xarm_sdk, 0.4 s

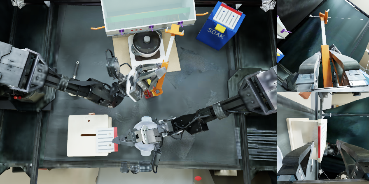R -205 85 130, -26 94 -20, -6 19 98, 54. L 8 -57 305, 37 -74 56, -75 12 65, 17. Camera -177 14 870, 20 0 -98, 2 -100 0
right.set_servo_cartesian([-205.2, 85.3, 129.6, 101.5, 0.1, -164.3])
right.set_gripper_position(717)
left.set_servo_cartesian([8.4, -56.7, 304.8, 49.4, -30.7, 50.0])
left.set_gripper_position(233)

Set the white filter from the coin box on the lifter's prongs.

right.set_servo_cartesian([-203.8, 97.7, 130.4, 102.1, 0.1, -165.1])
right.set_gripper_position(666)
left.set_servo_cartesian([8.4, -56.7, 304.5, 49.4, -30.7, 50.0])
left.set_gripper_position(0)
